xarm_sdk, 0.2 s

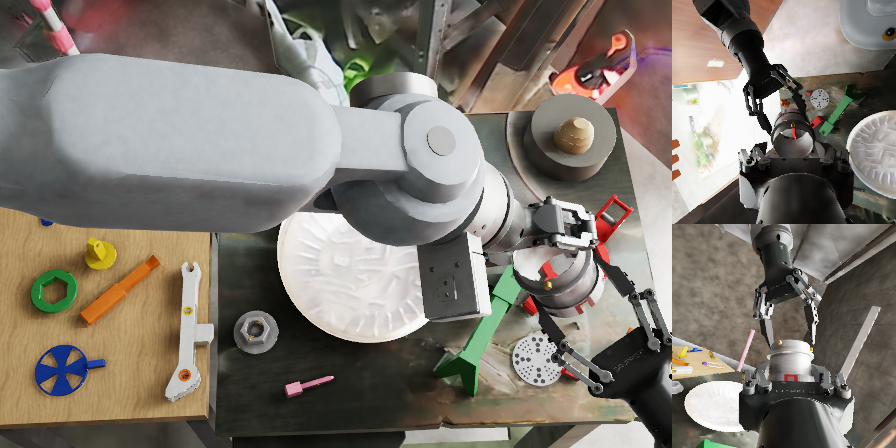R 405 -131 233, 79 61 8, 54 -75 37, 66. L 412 -111 264, 20 -52 -83, -2 84 -54, 76. Camera 92 60 959, 43 4 -90, 8 -100 0
right.set_servo_cartesian([405.4, -131.4, 233.5, 78.0, -67.6, 138.9])
right.set_gripper_position(549)
left.set_servo_cartesian([411.8, -111.2, 264.1, -147.1, 9.1, -172.6])
left.set_gripper_position(636)

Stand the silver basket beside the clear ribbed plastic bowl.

right.set_servo_cartesian([405.4, -131.4, 233.5, 77.8, -67.5, 138.9])
right.set_gripper_position(205)
left.set_servo_cartesian([406.3, -94.4, 287.8, -147.1, 9.2, -172.7])
left.set_gripper_position(631)
